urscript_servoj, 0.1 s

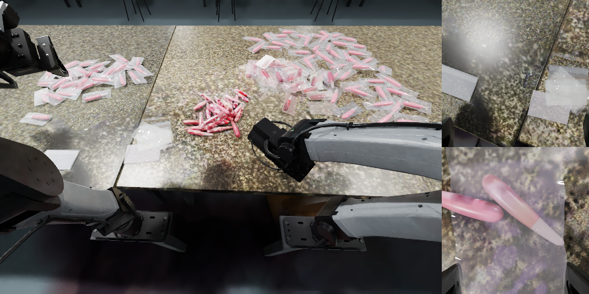R joints 44 74 33 -45 34 86, 199 -196 43, 43 -35 -83, -68 -74 -4, 76. L joints 36 76 99 -84 7 11, 233 406 314, 46 19 -87, 39 -92 1, 98. Camera -90 0 548, 55 3 -83, 4 -100 -2
servoj([0.7717, 1.2898, 0.5823, -0.7912, 0.5861, 1.5056]) # right
rq_move(59) # right
servoj([0.6267, 1.3277, 1.7357, -1.4740, 0.1137, 0.1894]) # left
rq_move(0) # left

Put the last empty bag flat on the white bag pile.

servoj([0.7714, 1.2078, 0.7443, -1.0157, 0.6030, 1.5035]) # right
rq_move(69) # right
